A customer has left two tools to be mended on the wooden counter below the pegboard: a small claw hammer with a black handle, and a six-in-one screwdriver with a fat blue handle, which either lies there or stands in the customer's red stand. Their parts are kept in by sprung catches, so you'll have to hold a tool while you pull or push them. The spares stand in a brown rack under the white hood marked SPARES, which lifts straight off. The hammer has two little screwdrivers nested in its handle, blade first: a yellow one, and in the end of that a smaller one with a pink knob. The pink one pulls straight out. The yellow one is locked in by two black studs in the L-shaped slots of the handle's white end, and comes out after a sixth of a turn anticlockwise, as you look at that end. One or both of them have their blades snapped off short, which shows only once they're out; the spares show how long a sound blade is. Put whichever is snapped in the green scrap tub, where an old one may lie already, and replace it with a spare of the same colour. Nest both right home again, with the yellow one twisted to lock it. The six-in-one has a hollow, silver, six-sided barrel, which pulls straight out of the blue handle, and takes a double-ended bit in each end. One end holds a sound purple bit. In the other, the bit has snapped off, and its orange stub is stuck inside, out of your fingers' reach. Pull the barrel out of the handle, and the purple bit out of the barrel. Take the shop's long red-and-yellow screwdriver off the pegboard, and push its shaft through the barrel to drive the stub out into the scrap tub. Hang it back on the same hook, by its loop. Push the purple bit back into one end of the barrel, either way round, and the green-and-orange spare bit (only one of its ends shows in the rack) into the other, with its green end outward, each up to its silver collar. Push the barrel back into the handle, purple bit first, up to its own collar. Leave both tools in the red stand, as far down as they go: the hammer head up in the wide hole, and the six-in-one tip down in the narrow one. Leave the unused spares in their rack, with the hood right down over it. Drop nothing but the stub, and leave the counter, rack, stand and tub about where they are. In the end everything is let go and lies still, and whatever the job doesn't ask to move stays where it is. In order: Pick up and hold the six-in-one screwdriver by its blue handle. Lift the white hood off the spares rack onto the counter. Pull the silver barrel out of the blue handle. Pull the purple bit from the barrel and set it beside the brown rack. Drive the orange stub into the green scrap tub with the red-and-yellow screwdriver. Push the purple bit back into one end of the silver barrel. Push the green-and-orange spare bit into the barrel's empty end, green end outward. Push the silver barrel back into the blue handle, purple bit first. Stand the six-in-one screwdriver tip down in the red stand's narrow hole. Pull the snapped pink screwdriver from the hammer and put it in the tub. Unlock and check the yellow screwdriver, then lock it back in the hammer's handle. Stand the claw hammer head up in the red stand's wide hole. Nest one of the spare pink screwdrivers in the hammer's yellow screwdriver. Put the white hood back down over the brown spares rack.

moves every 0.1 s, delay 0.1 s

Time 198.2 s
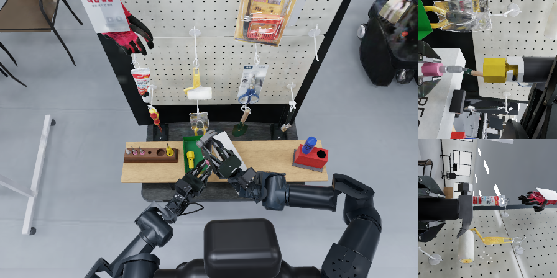C563 R491714355435463567572500570030e606721299 L494758355558503581581499442018e409747243

L500507499
L501507499
L501506499
L501503499
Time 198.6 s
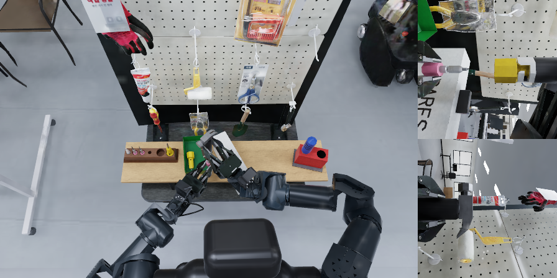C563 R491714355435463567572500569030e606721299 L494761354558503581581499442018e410748242

hold
hold
hold
R511500496 L495500507493497503490
R522500492 L488500514486494506490
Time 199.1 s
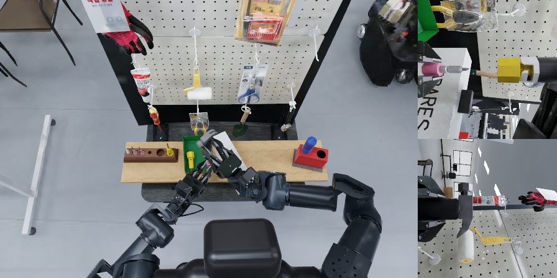C563 R492714355435463567572500569030e607720298 L494762355558506582582497443018e410748243

R526501490 L485490519487493507490
R525501489 L485489520487493508490
R515502493 L485490520487493508490
R503502497 L485489521487492507490
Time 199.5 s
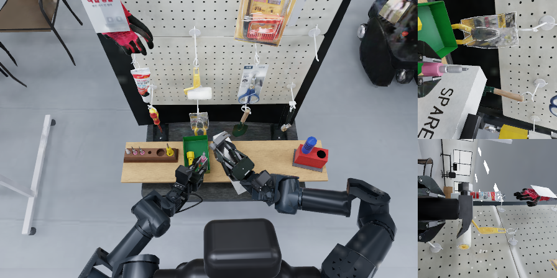C563 R502713353436463567572499569030e614718294 L488764361547532582588494452018e409747250

R498501497 L489494519487492506490
R499501498 L492497518487493506490
R499501498 L495508514486493507490
R499501498 L498512512487492507490
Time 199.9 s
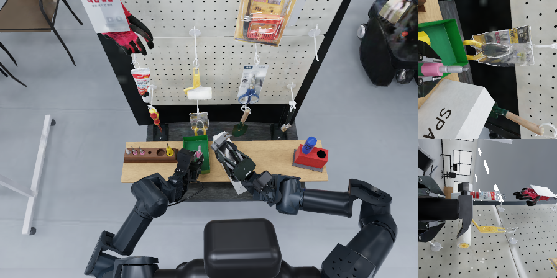C563 R503713352436463567572499569030e615718293 L484765365535552578592494462018e415749262

R499501498 L502517509486492506490
R499502498 L502517509485493506490
R500502499 L502517509485493506490
R500501499 L502517509485492506490e523492531
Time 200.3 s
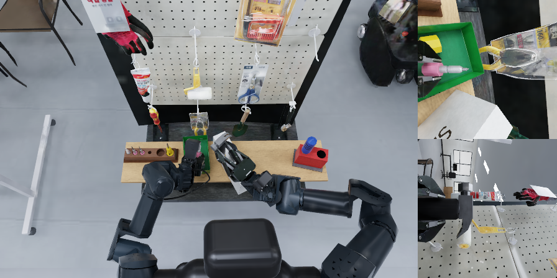C563 R503713352435463567572499569030e615718293 L483774369518574565597498475018e430752274

L502520506490495503490e501490520
L499523505496499503490
L498515501499500502514
L500503500500500500509e494498501
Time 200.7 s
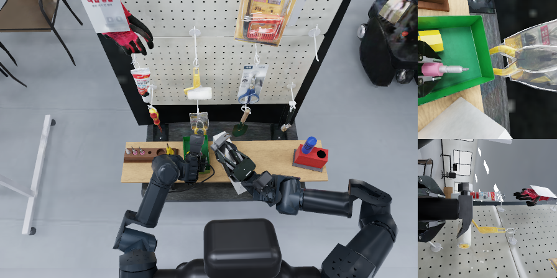C563 R503713352435463567572499569030e615718293 L484782371511582557598500481018e434750281

L498499500500500500506
L498499501
hold
hold
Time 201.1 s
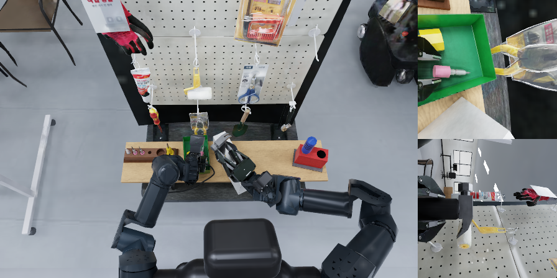C563 R503714352435463567572500569030e615718293 L484783370511582557598500481026e433749281

L499485497
L498470493
L499463495
L498466491505500498505e477491502
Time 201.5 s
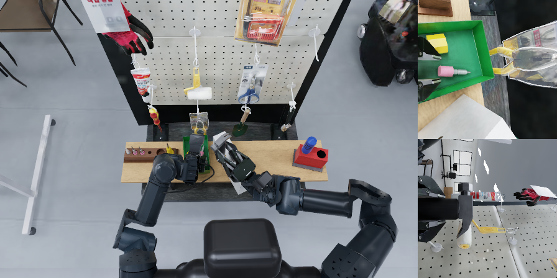C563 R503714352435463567572500569030e615718293 L483776368511582556598500481026e433749282

L498467487508502497505e464491495
L495478487506503500500
L498483485509503497516
L498484481514505494515e473504466
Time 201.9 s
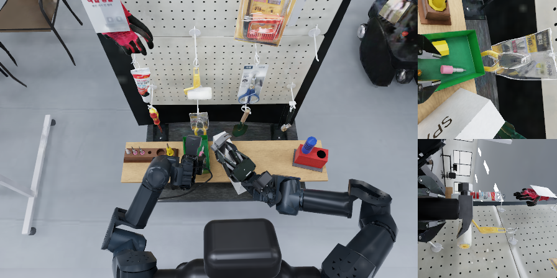C563 R503714352435463567572500569030e615718293 L483765364514577562598499479030e426747281

L496485476515505494522e467502458
L495485475515505495515
L497485475515505495509
L497486474514505495500
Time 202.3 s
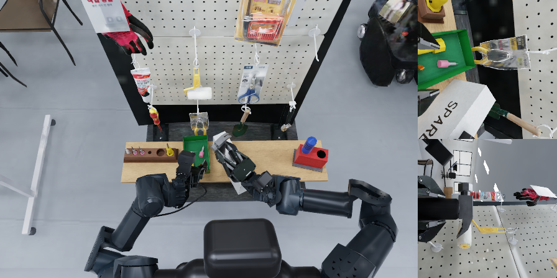C563 R503714352435463567572500569030e615718293 L482757356526557577596496471056e413747263

L499486474514506494500
L498486476514506494500
L501486480513505495500
L504485485514505495500
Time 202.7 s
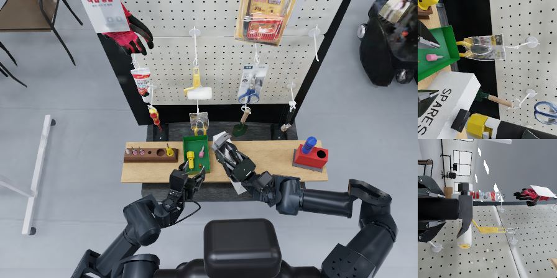C563 R503714352435463567572500569030e615718293 L482748348537535586592495462057e403742244

R491500503 L508484490513505495500
R484500505 L509488493509504496500
R482499506e486510506 L508488497507504496500
R491499505e492507502 L503495499504502498500
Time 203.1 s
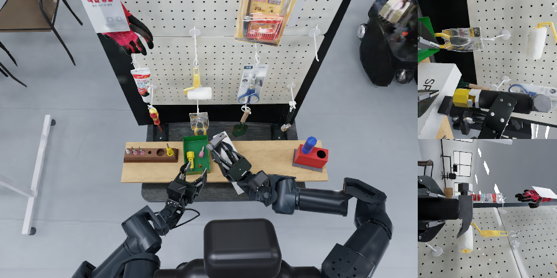C563 R498714353435463567572500570030e612719295 L485741345545516588589496455057e400739237

R493500504 L502496499504501499500
R492500504 L504494499504502498500
R492499504 L504495499504502498500
R493499505 L502495500504501499500
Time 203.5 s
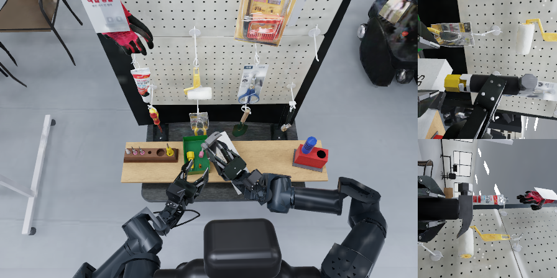C563 R495714354435463567572500570030e609721296 L487738344548509588588497453057e400739236

R493498504 L503496500503501499500
R493498504 L503494500503501498500
R493498505 L503494500504501498500
R496498504 L501496500
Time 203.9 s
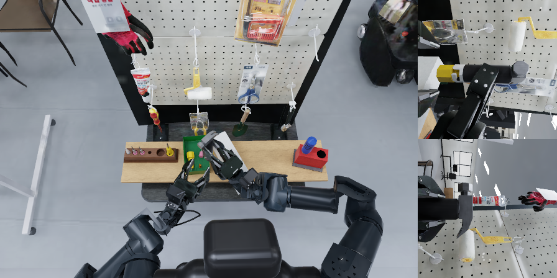C563 R492714355435463567572500570030e607722298 L488735344549503587587498451057e400739236

R499498502 Le497497503
R500498502 Le497497503
R500498502
R500498502
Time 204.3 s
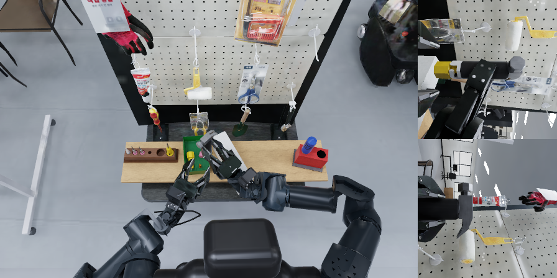C563 R491714355435463567572500570030e606722298 L488735344549502587587498451057e400739236

R500498502
hold
hold
hold
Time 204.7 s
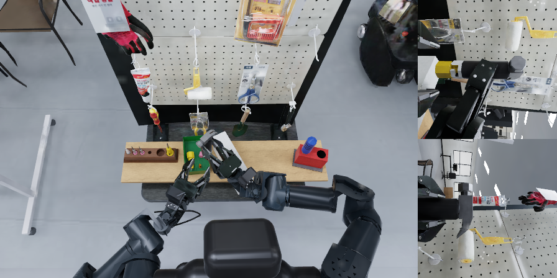C563 R491714355435463567572500570030e606722298 L488735344549502587587498451057e400739237

hold
L506501509
L510501516499501501500
L510499516
L506497510
L505499507
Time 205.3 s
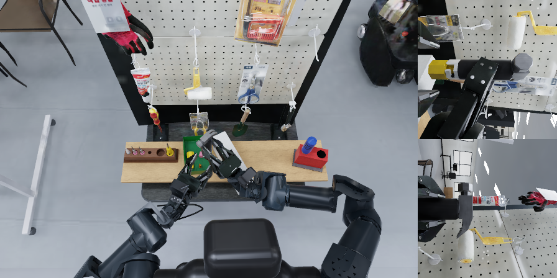C563 R491714355435463567572500569030e606722298 L491735349550503587587499450057e403742241

L506500508
L506500508
L505500507499500500500
L504500506
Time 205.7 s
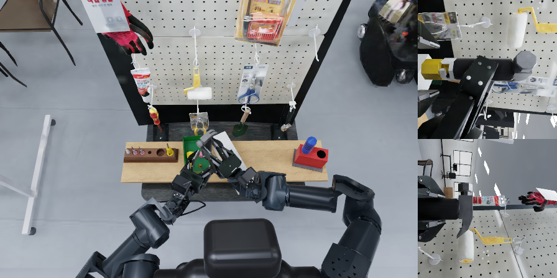C563 R491714355435463567572500569030e606722298 L493735352550503587587498450057e405744245

L504499507
L504500507
L503500505
L502500502500501500460
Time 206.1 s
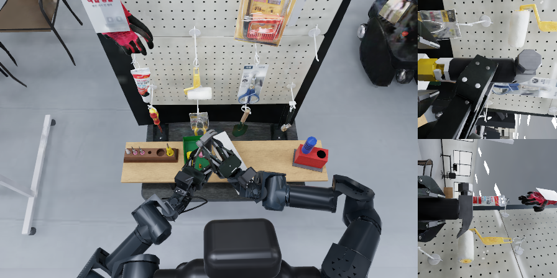C563 R491714355435463567572500569030e606722298 L494735355550504587587498450057e407746247

L501500500500501500460
L500500500500500501460
L500500500500500500471
L500500500500500500471
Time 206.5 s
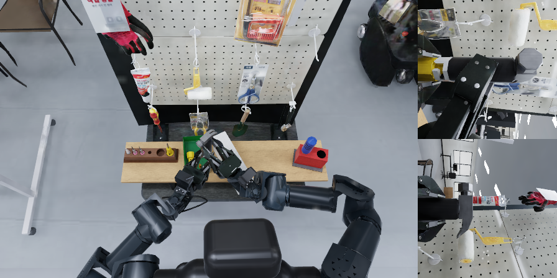C563 R491714355435463567572500569030e606722298 L494735355550504586586499450030e407746248

L500500499500500500471
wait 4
R500500499500500500515 L500500500
R500501499500500500515
R500501499494500494513
R500503500488499489500
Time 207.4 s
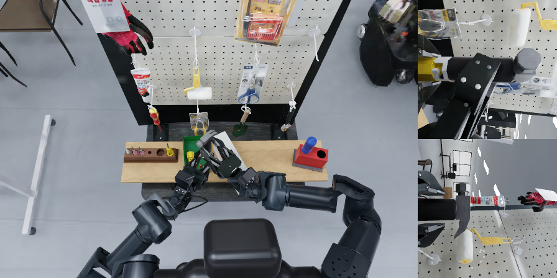C563 R491714356435465568572500569042e607721298 L494736355550504586587499450030e407746248

R499499497487498488500
R498500496487499487500
R499499497487499487500
R500497498487499487500
